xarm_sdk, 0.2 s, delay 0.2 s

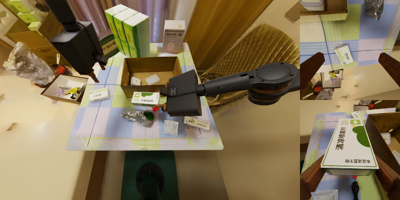R 489 -33 183, 11 76 -65, 99 -14 0, 51. L 595 210 217, -15 2 -99, -99 4 15, 72. Base. Head 0 66. Camera 346 -2 494, 41 0 -91, 0 -100 0
right.set_servo_cartesian([488.8, -32.6, 182.8, 180.0, -49.8, 81.8])
right.set_gripper_position(607)
left.set_servo_cartesian([595.5, 210.2, 216.6, 171.2, 0.8, -92.4])
left.set_gripper_position(844)
base.move(0.0, 0.0, 0.0)
head.move(0.0, 65.8)

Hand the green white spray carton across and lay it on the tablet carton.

right.set_servo_cartesian([488.8, -32.5, 182.6, 180.0, -49.9, 81.8])
right.set_gripper_position(524)
left.set_servo_cartesian([549.4, 123.9, 183.6, 173.0, -26.1, -99.4])
left.set_gripper_position(850)
head.move(0.0, 65.7)
